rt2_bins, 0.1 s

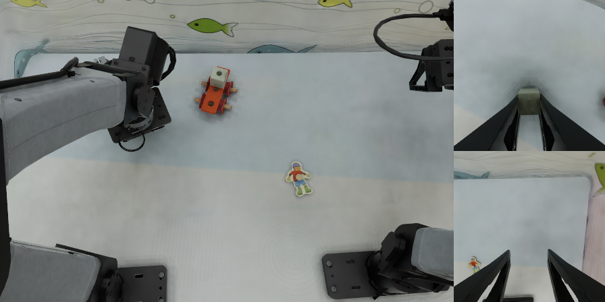R 282 -323 146, 29 -1 -96, -3 -100 0, 58. L 299 184 28, 37 17 -92, 37 -93 -2, 29. Camera -8 50 574, 40 -5 -92, -7 -100 3

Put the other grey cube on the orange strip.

0 128 128 128 128 128 128 103 130 119 135 128 129 116 199
